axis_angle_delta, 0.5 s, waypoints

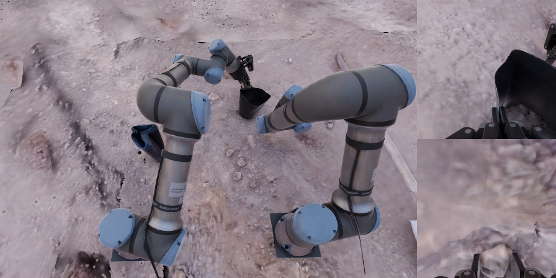R 553 -320 3, 13 10 -99, -13 99 8, 38. L 706 -209 137, -6 -59 -81, -100 8 2, 5. Camera -143 7 1046, 52 1 -86, -2 -100 -2

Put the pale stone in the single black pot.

right position: 0.0 -0.1 1.7; rotation: -0.55 -0.76 -0.34 0.2; gripper: 0.0
left position: 0.1 0.0 0.0; rotation: -0.50 0.26 0.83 0.8; gripper: 0.0
